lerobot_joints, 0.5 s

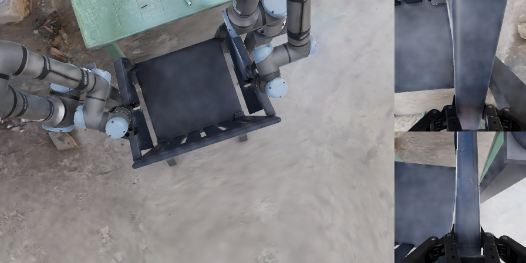R joints 91 -88 -148 -54 88 175, -211 -290 -18, 34 5 -94, 11 -99 -1, 40. L joints -212 -82 -156 -42 111 63, -144 273 -9, 38 -5 -92, 12 99 0, 39. Camera -410 -5 1597, 3 2 -100, -33 -94 -3
{"right_j1.pos": 91.2, "right_j2.pos": -87.7, "right_j3.pos": -147.8, "right_j4.pos": -54.1, "right_j5.pos": 87.6, "right_j6.pos": 175.3, "right_grip.pos": 45, "left_j1.pos": -211.8, "left_j2.pos": -82.4, "left_j3.pos": -155.5, "left_j4.pos": -41.7, "left_j5.pos": 110.5, "left_j6.pos": 63.4, "left_grip.pos": 44}

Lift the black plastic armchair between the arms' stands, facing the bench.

{"right_j1.pos": 91.2, "right_j2.pos": -88.0, "right_j3.pos": -147.9, "right_j4.pos": -53.6, "right_j5.pos": 87.5, "right_j6.pos": 175.4, "right_grip.pos": 0, "left_j1.pos": -211.8, "left_j2.pos": -82.8, "left_j3.pos": -155.5, "left_j4.pos": -41.7, "left_j5.pos": 110.6, "left_j6.pos": 63.3, "left_grip.pos": 0}
